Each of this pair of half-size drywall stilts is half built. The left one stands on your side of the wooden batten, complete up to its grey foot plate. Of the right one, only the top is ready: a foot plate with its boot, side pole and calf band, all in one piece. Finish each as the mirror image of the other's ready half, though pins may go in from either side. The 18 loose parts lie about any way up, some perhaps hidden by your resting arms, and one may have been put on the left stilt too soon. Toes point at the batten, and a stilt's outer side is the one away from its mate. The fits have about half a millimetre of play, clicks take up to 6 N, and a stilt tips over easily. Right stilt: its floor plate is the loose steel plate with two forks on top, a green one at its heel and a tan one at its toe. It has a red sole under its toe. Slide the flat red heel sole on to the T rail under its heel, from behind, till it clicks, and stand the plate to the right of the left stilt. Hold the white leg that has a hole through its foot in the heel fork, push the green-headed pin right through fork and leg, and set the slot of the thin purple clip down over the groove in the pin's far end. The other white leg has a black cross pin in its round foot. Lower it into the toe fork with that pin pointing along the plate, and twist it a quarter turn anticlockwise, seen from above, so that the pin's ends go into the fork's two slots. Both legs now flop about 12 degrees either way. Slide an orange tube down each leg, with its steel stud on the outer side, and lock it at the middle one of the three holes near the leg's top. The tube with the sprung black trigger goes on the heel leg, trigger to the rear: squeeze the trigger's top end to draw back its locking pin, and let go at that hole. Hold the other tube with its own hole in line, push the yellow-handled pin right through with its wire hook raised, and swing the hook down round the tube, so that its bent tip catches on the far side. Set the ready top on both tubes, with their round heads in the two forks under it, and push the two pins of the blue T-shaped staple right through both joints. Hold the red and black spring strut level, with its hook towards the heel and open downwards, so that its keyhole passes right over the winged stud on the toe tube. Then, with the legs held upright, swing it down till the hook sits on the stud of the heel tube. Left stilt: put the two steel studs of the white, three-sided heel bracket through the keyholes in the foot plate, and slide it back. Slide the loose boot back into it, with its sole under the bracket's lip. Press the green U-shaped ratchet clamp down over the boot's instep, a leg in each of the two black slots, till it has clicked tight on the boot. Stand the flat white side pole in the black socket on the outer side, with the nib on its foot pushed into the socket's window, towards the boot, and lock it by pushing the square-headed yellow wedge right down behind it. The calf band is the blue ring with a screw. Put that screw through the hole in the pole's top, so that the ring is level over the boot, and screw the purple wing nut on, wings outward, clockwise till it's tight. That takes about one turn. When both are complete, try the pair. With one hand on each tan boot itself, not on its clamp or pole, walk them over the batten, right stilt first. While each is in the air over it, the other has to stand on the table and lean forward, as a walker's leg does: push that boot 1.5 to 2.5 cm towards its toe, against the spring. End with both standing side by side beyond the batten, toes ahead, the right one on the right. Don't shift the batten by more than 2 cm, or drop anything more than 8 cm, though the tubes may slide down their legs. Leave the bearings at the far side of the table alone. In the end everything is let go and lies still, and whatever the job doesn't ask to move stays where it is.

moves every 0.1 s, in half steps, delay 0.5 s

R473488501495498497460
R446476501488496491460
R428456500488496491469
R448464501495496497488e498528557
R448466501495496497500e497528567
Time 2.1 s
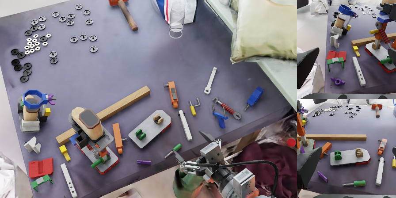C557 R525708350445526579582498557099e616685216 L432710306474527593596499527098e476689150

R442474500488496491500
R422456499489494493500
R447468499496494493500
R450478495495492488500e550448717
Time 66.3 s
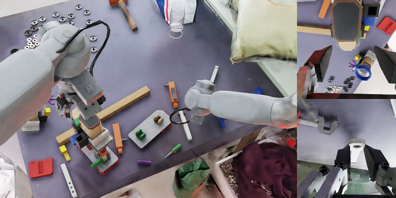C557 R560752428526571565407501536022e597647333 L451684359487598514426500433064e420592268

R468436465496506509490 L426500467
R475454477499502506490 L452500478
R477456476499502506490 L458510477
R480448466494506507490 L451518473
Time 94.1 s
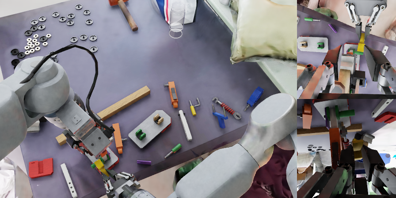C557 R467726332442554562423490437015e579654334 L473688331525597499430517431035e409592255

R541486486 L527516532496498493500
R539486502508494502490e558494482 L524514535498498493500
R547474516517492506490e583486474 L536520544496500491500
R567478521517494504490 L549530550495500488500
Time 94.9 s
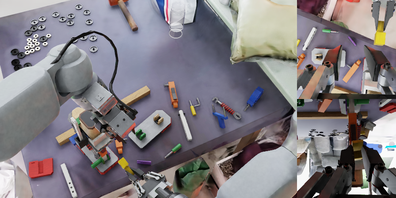C557 R487715330436542564428496431015e602649330 L490695344538592492432522430035e419602271

R517498523508498502490
R511492521511494505490
R514498526512496503490
R511500521508496500490
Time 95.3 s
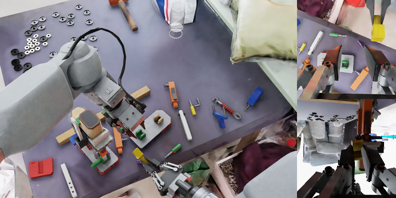C557 R496710336430530565433503426015e616643325 L495698348542590490433523429035e423608277

R508498517506496501490
R508498517506498501490e518502484
R509500515506498501490e518506484
R509498515506498501490
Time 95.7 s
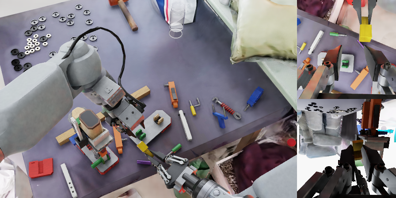C557 R499709341427523564435506424015e622642322 L494698349542590491433523429035e423608277

R507498514506498501490
R504500507
hold
hold
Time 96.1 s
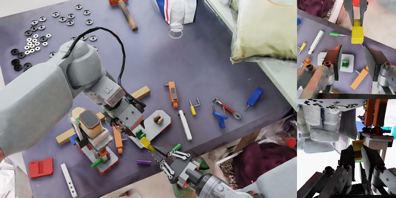C557 R500708344425519563437509423015e625641320 L494698349542590491433523429035e423609277

hold
L510510494
L519518490500502502500
L519514490
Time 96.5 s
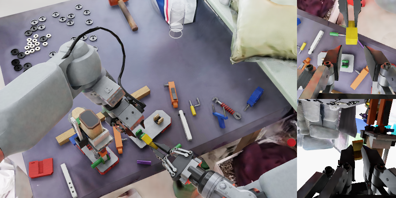C557 R501708346424516563438511423015e626641319 L494698349542590491433523429035e423609277

L514514493
L507518498
L508520494
L507512496e498518501
L507510498e498520501
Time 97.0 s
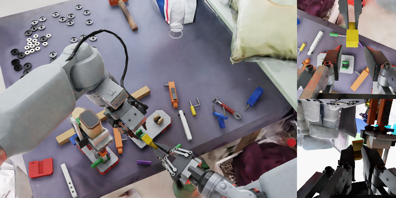C557 R501708346424516563438511423015e626641319 L496700348541591490433523429035e424609277

L507510498
L505512497
L505512497
L503510497500500500474
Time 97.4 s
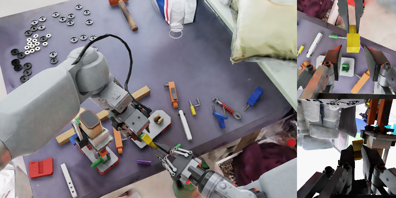C557 R501708346424516563438511422015e626641319 L498703348541591490433522430035e425611278

L503506497500502500474
L502502499500502500482
L502502499500500500490
L500500498500500500490
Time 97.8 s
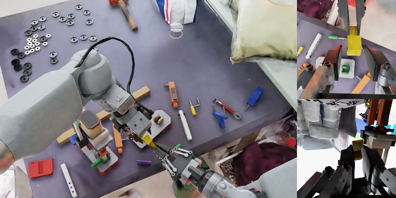C557 R501708346424516563438511422015e626641319 L499704347541591490433523430035e425613278

L500500498500500500490
hold
hold
hold
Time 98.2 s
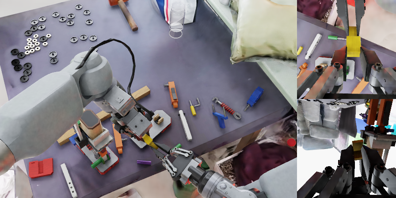C557 R502708346424516563438511423015e627641319 L499705347541591490433523429020e425614278

hold
R500498502500500500514
R500498502500500500512
R500500502500500500510
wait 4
R513496491
R523492483
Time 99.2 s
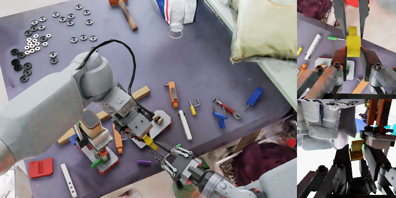C557 R501708346424517563438511422025e627640319 L500706347541591490433522430020e425614278

R526496478
R516500486
R514500487
R514498487e519504480
R514500487e520504478
R511498490
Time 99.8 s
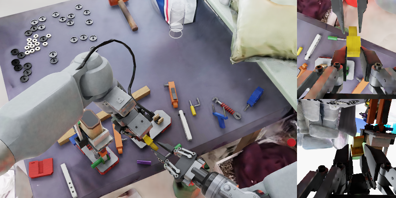C557 R504707344424516563438511422025e629640317 L500705347541591490433522430020e425614278

R511496490
R513498489
R511500490
R506502493
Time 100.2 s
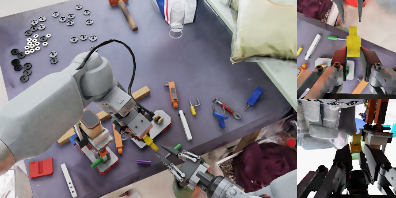C557 R507707342424517563438511422025e632639314 L500705347541591490433522430020e425614278

R503500497
hold
hold
hold
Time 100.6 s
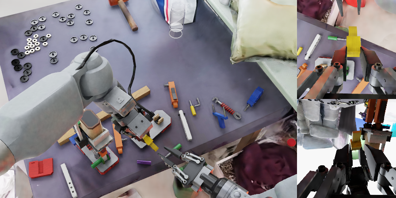C557 R509706340424516563438511422025e634639312 L500705347541591490433522430020e424613278

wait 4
L484494492516506504490
L467486483529512507490
L464480470533516508490
L472482466533516508490
L472484464533516508490e441494433
L472484466533516508490e441502431
L475482467532516506490
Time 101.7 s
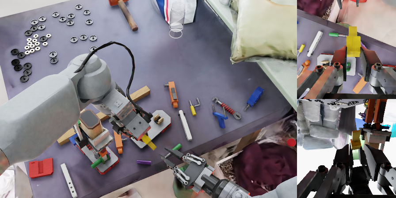C557 R509706339424517563438511422025e634638312 L496705347539592497431527433020e421612275

L473480466533516508490
L471482470533514508490
L473484466531516508490
L471484468531518508490
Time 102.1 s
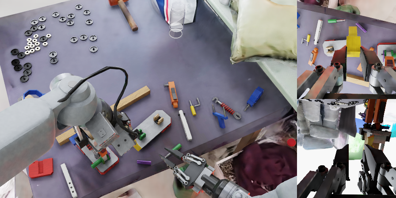C557 R509706339424517563438511422025e634638312 L487701344533593517423537448020e409607262

L468482471531518508490
L466484471529520507490e467526411
L464484472529524509490e473530413
L463486474524526510490
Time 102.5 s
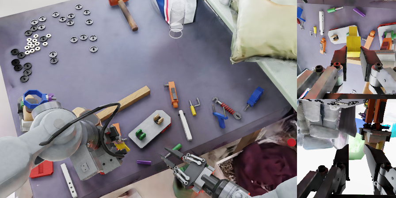C557 R509706339424517563438511422025e634638312 L480697340530588537416542467020e399607246

L462488478520528511490
L457490481517528513490
L454488486517528513490
L453490490513530514490
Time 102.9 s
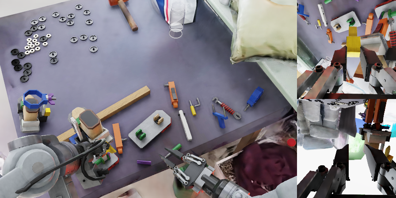C557 R509706339424517563438511422025e634638312 L471692335530579553410541489020e392610229

L450492494509532515490
L449490497508532517490
L447492499506530516490
L451492500506530516490e506464501
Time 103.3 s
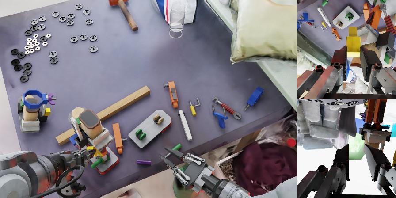C557 R509706339424517563438511422025e634638312 L463690331535574558407533515020e389613214

L450492502506530516490e506456510
L453492507506532518490
L456496510506532518490
L470498528506530518490
